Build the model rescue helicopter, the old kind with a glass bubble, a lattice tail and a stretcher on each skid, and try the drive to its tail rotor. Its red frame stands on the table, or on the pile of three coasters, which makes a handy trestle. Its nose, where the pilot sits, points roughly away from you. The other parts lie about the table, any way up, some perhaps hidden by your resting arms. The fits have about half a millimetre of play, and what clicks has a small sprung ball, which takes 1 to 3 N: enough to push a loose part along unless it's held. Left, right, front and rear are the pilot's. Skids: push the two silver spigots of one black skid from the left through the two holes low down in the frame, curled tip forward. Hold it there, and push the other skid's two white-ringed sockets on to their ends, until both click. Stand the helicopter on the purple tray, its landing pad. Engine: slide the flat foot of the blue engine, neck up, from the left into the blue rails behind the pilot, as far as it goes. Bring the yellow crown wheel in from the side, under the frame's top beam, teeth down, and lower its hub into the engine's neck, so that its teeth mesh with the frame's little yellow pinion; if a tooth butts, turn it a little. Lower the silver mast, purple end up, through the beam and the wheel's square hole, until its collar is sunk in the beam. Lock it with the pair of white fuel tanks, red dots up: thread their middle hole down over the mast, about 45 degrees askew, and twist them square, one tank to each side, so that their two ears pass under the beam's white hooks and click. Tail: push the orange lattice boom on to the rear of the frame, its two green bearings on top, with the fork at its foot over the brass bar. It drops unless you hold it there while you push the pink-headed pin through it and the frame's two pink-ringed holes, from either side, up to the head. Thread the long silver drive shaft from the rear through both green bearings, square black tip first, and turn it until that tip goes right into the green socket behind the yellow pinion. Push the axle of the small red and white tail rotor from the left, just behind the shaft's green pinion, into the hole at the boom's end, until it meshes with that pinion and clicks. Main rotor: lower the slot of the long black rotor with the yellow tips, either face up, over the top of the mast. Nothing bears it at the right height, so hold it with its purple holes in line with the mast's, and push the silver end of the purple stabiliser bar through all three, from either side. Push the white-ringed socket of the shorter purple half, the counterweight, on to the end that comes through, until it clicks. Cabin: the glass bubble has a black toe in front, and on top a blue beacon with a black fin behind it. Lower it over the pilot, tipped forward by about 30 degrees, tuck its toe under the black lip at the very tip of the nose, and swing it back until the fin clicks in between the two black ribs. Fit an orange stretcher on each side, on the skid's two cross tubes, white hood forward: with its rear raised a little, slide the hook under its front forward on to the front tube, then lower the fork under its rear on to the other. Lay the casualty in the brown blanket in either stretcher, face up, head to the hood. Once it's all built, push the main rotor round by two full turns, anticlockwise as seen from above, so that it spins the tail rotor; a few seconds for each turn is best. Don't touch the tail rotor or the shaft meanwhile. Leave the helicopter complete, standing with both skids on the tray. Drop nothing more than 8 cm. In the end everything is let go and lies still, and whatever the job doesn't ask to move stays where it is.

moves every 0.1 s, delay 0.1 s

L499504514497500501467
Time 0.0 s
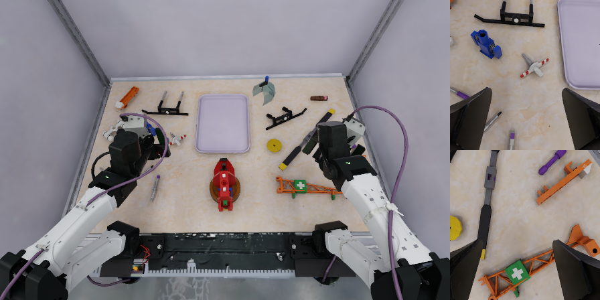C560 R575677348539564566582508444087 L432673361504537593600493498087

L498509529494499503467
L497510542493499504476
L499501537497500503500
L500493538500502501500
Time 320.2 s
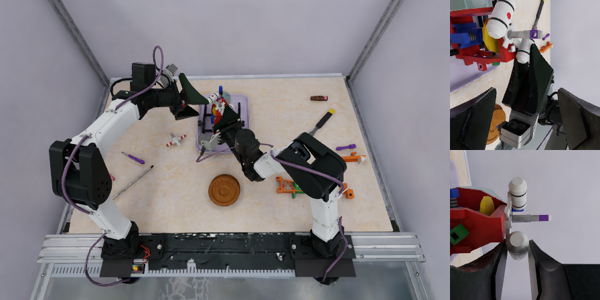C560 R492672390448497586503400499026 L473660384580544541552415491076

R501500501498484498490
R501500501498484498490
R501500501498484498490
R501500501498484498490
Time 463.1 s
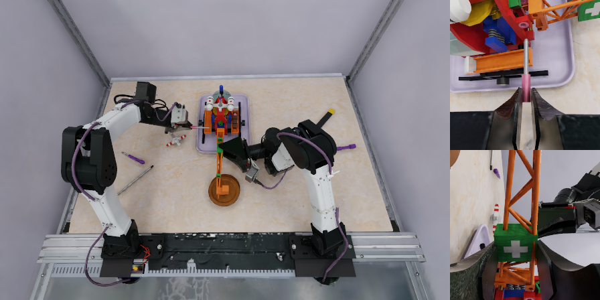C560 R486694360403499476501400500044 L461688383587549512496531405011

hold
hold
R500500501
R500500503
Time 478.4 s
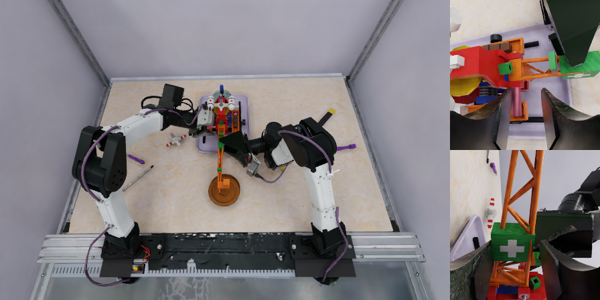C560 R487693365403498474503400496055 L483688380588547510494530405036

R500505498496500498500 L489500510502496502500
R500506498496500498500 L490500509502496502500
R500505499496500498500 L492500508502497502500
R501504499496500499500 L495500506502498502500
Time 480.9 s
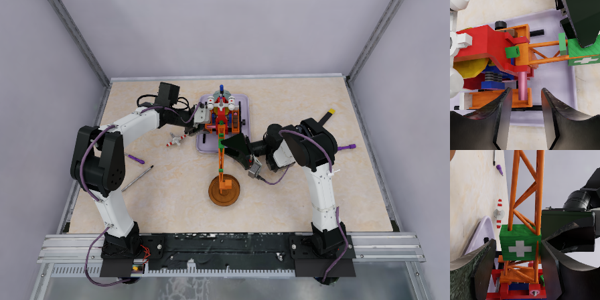C560 R490696363403499475500400502055 L477689383586550513497530405036

R526493497498503500500 L480463488502501498500
R518491497496504499500 L484468486503501498500
R512489496495504499500 L488478483503501498500
R511487499493507499500 L488488481502501499484
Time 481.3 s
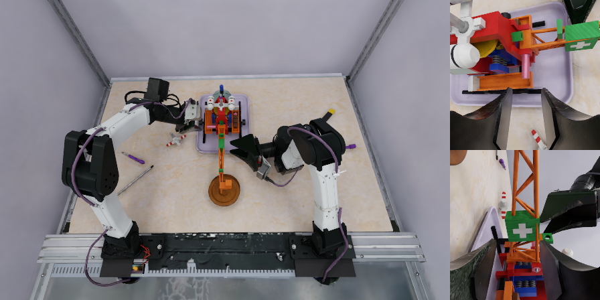C560 R497696363402499480499400507055 L471682382585551515498531405036

R513488501490509498500 L486496478501501500484
R516490503485514497500 L480501474501500501488
R517489504483516497500 L476502471502499503500
R517490505482517497500 L471503466503497504500
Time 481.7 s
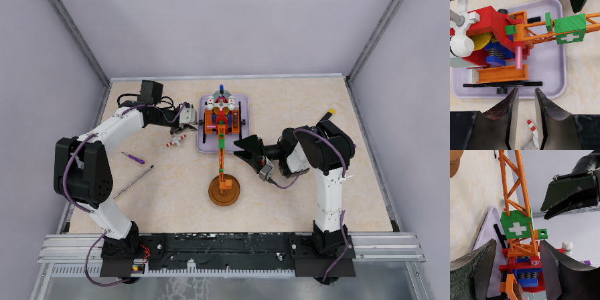C560 R501693360401500487498402519055 L466682377584552517498533406020

R516492507482516497500 L467503465504497506500
R514495508484514497500 L469505469503496506500
R514496507485513498500 L467507470503496507500
R514497506485513498500 L466510469502495508500
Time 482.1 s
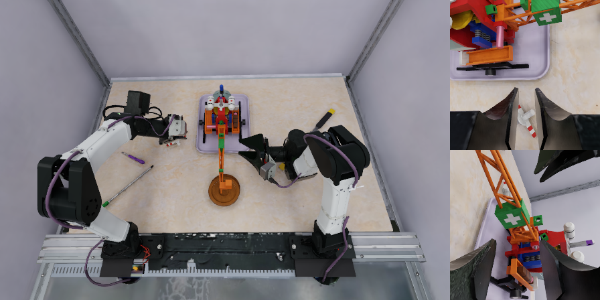C560 R505690361400503502498407536055 L456681368581555522500537407020

R514498504485513498500 L463513464501495509500
R511498505489510499500 L472510472501496507500
R511496505489510499500 L472510471501496507500
R512498505488510499500 L471513470500495507500
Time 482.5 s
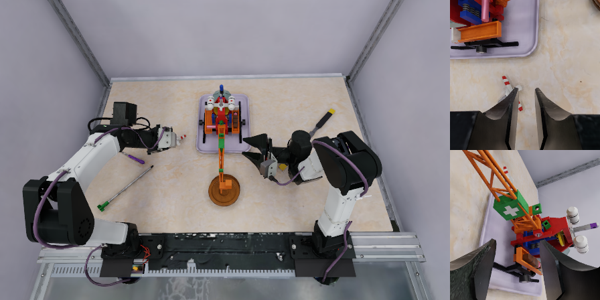C560 R508689361401505511501411546055 L448683361576559528503540408020

R514497503486512499500 L464516464499493508500
R511495503490509500500 L472512470499495507500
R511497503489510500500 L473512470499495507500
R512498503488510499500 L473514468498494508500
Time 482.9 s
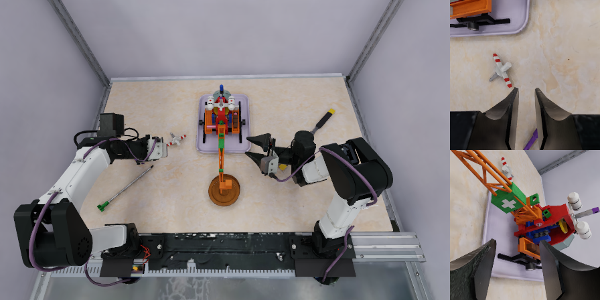C560 R511688361402508519504417556055 L439684354570563534506542410020

R514498502487512499500 L466518462497491508500
R512496503491509500500 L474515468497493507500
R512498503490510500500 L474514469497492507500
R513501503487510500500 L473517467495491507500
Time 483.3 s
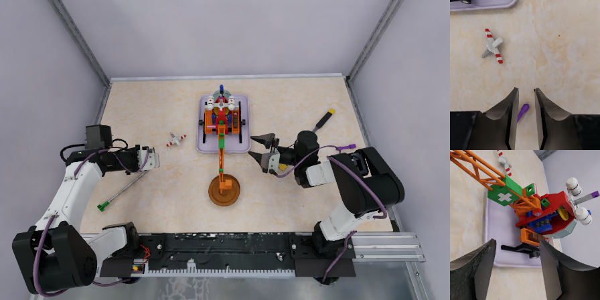C560 R514686361404511527509423563055 L430685347563567541511544411020

R514498502486512500500 L467520461494488507500
R511495502490509500500 L474517468495491506500
R512497502489510500500 L477517467494491505500
R514501501487511500500 L476518466493489505500
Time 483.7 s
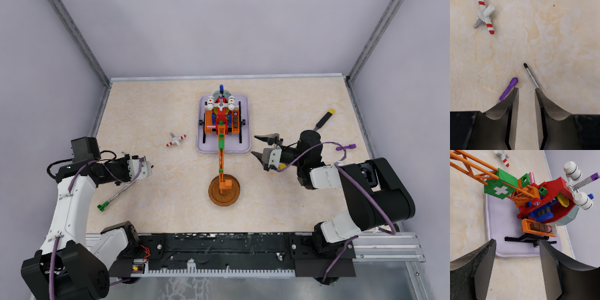C560 R517685361407514535515430570055 L420687340553570548518545413020

R515500501486512500500 L473520463492487505500
R517497501485514501500 L470519461492484506500
R518497501483516501500 L472519460492483505500
R516499502485514501500 L479519465492486503500
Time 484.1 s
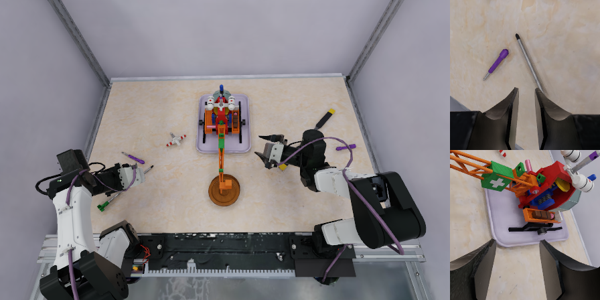C560 R520684360411519542524440576055 L410689332540574554530545416020

R517499502484515501500 L479519465491485503500
R518498503483517501500 L478519464490483502500
R515497504486514501500 L484518470491487501500
R516490505487515501500 L484518470492484499500
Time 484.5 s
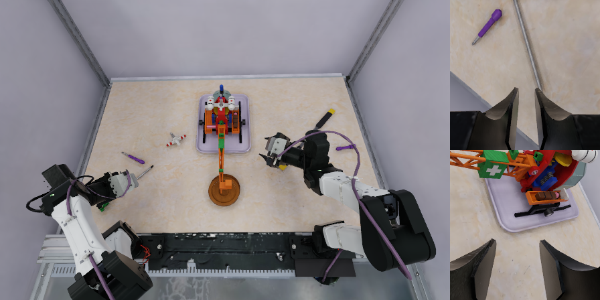C560 R525684358418527551535453581055 L400691323524578558543545422020

R517487507486517502500 L486517472494483498500
R520483509485520502500 L483517470495478498500
R522481509485522502500 L481517469496476498500
R523483508485523502500 L489523481496483497500
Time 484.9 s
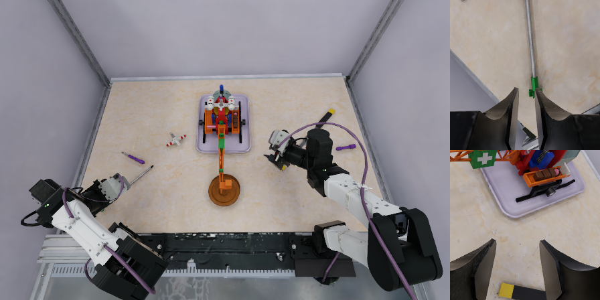C560 R530683358428536559550468581055 L391693315508580559561543433020

R524485507484524502500 L494530491496490496500
R525485506484524503500 L501526498497497496500
R525484506485525503500 L500518500498498497500
R525482506486525503500 L500511499
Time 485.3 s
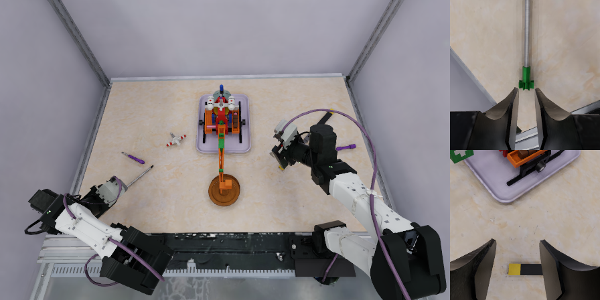C560 R536682357440546565565481574055 L389698313505581558566541437020

R525482505487525502500 L501509499
R525481506488526502500 L503510498499498498500
R526481506489527502500 L504510497498498497500
R527481505490528502500 L504509497498499497500
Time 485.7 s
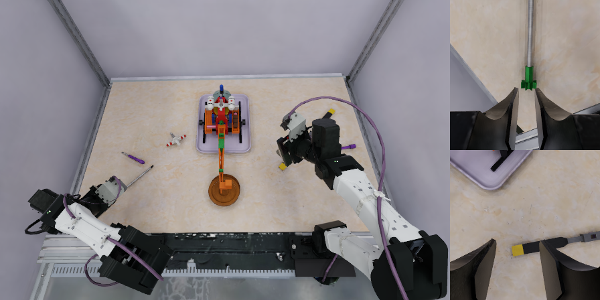C560 R542680356455557569581493559055 L389699313504581558566541438020

R527480505491528502500 L502504499
R528479506492528501500 L501502500
R528479506493529501500 L501501500
R529479506494529500500
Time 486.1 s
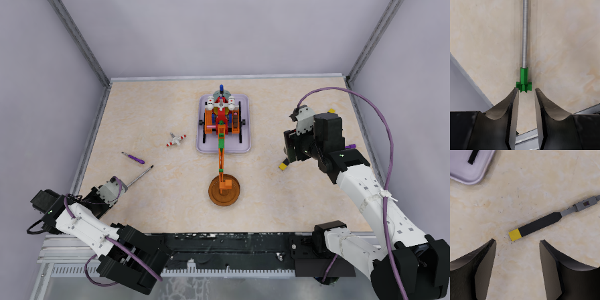C560 R549677355472565570593499537055 L389701313505582557568539438020

R529482505494528500500
R523485506497522499500
R521485507499517499500
R518486507502512499500
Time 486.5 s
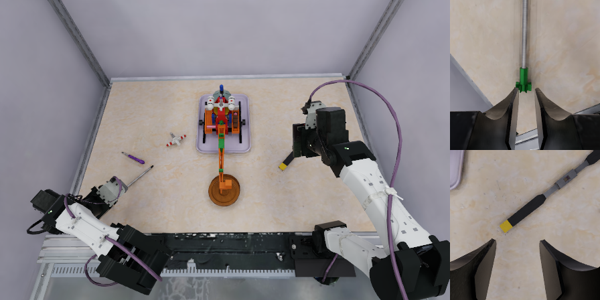C560 R556674354489572569599501514055 L389701313506582557568539438020

R517484509503509500500
R515482511504507500500
R512480511505506500500
R510479512506505500500
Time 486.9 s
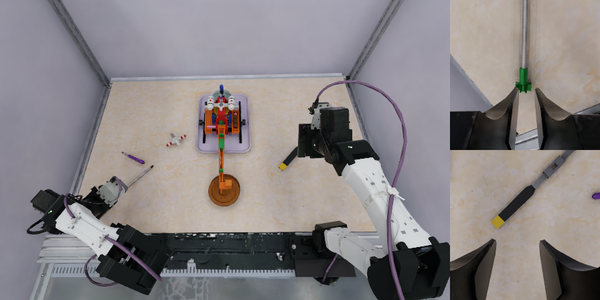C560 R560674353496574567600501505054 L389701313506582557568539438020

R510480512506505499500
R510480512506505499500
R508479512507503499500
R506480513507502500500
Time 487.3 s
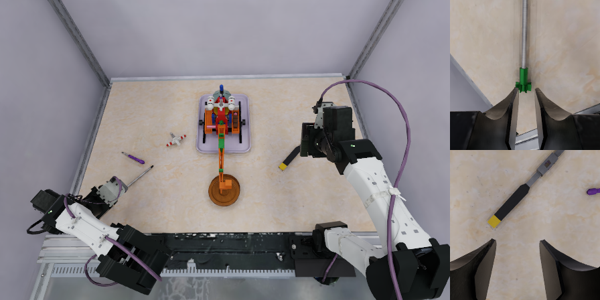C560 R562674352498575567600501502054 L389701313506582557568539438020

R504481513507502500500
R503481513507501500500
R502481513507501500500
R502481513507500500500
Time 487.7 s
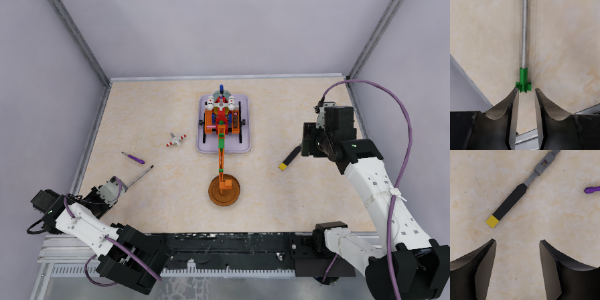C560 R563673352499575567600501500054 L389701313506582557568539438020

R501483512507500500500
R501490509505500499500
R500495507503500499500
R500497505
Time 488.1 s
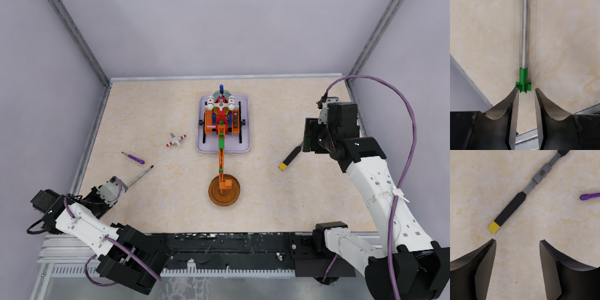C560 R564670354500572570600501500054 L389701313506582557568539438020

R500498503
R499500502
hold
hold
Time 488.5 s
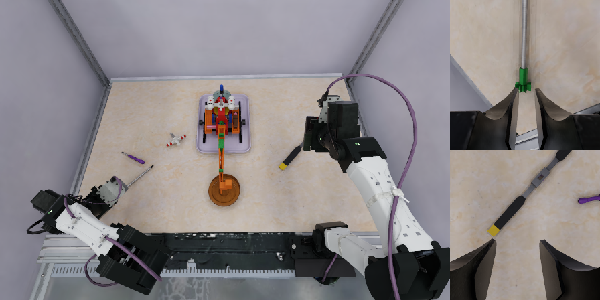C560 R564669356500570571600501499054 L389701313506582557568539438020

R500502500
R500502500
hold
hold
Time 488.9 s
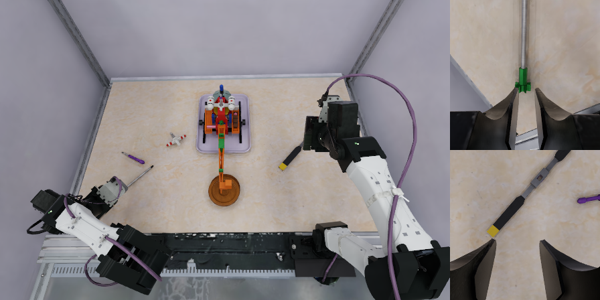C560 R564669356501570571600500499054 L389701313506582557568539438020

hold
hold
L498499503496500495522
L496498505492501489522
L493496507488501485516
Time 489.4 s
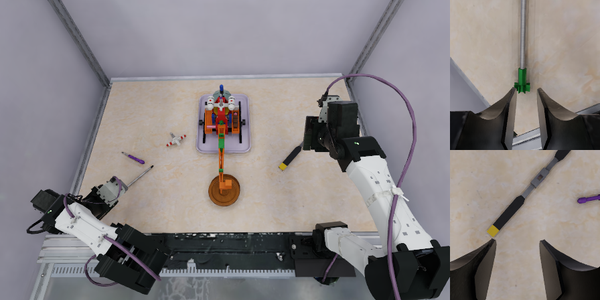C560 R564669356501570571600500499054 L390701313509583556568536436033

L490494508487500486500
L493494505490499491500
L495494503490498492500
L496493502489498492500
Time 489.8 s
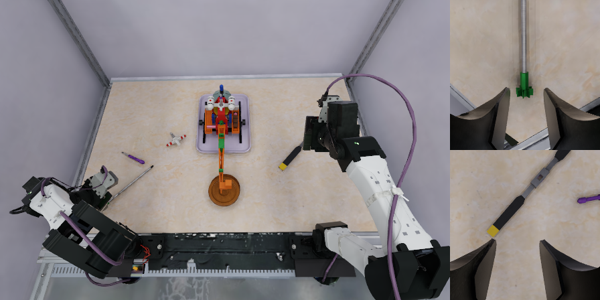C560 R564669356501570571600500499054 L387701315523586545571516432042

L495493504488499491500
L495494504489499491500
L498495501492499495500
L500495499495498497500
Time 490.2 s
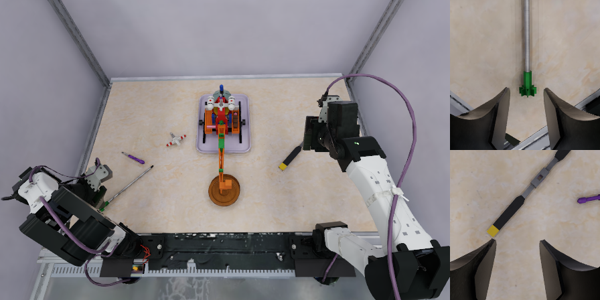C560 R564669356501570571600500499054 L385701317531588536572503430042

L502496498497499499500
L502495499
L501495500
L500495500
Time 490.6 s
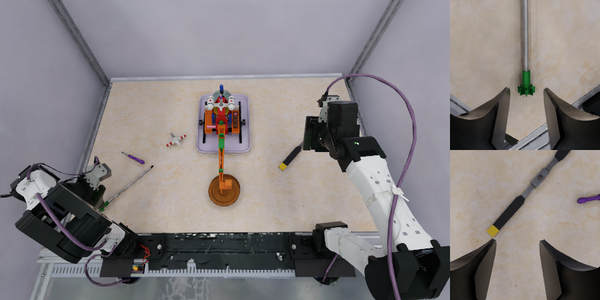C560 R564669356501570571600500499054 L386701317533588534572500431042

L500496500
L499497500
hold
hold
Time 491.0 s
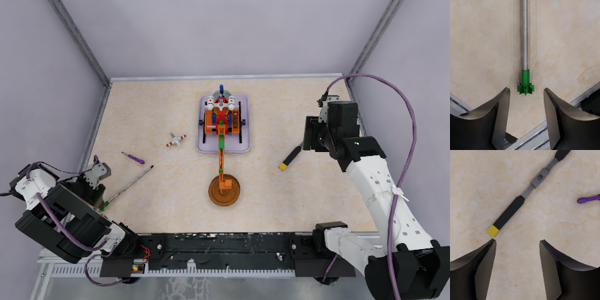C560 R564669356501570571600500499054 L386700317533588533573499431042

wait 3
L500504501
L500508501
L500515502
L500521502501500501500
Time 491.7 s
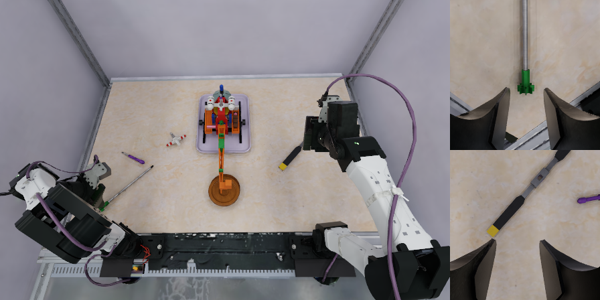C560 R564669356501570571600500499054 L385700317532589533572500431042

L501522501
L501520501
L499517501
L500517501
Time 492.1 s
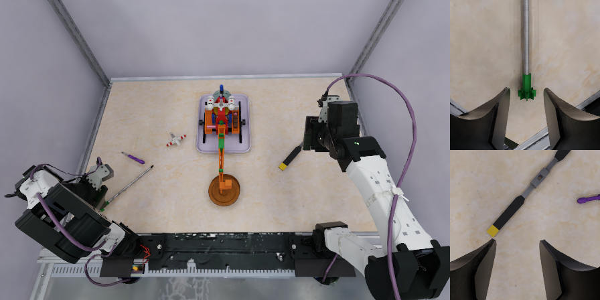C560 R564669356501570571600500499054 L386703317532589534572500431042

L502518500
L502516500
L502516500
L502516500
